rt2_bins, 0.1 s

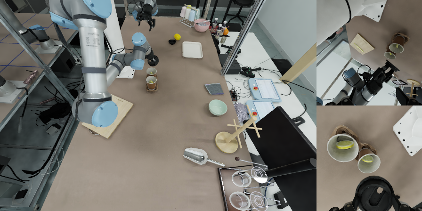R 323 -172 245, 19 53 -83, -70 67 26, 74. L 250 -5 403, -9 -87 -48, 87 16 -46, 87. Camera 413 -1070 914, -3 57 -82, 100 6 1

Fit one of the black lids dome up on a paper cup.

0 127 118 126 117 128 136 128 128 128 128 128 128 128 0
